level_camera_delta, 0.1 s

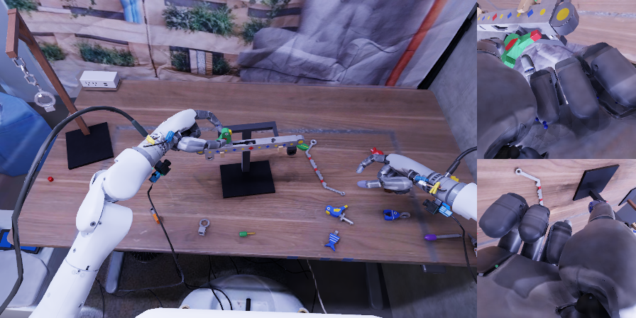R 328 697 434, -75 66 2, -23 -24 -94, 38, tips -52 -140 241, -48 -186 240, -19 -135 143, 4 -133 146, 21 -137 140. L -42 593 492, 70 71 9, -16 3 99, 27, tips -80 148 216, -80 184 217, -35 141 113, -14 141 110, 7 145 107. Camera 881, 0 81 58, 100 0 0

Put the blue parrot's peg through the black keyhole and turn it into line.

R500500500500500500502t500500500i500500500r500500500 L486471490500500500503t500500500i500500500l500500500
